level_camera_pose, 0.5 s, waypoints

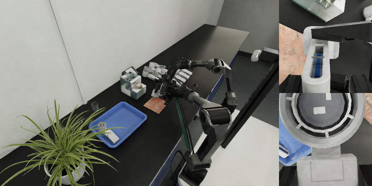R 142 687 819, -46 78 -42, 86 51 0, 44. L 167 652 780, -36 60 72, 37 -61 70, 40. Camera 842, 0 64 77, 100 0 0
R535672455454578458586551500044 L542663445464560572537439570040

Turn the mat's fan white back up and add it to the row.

R535672455454578458586551500000 L540664446464560572536438570000
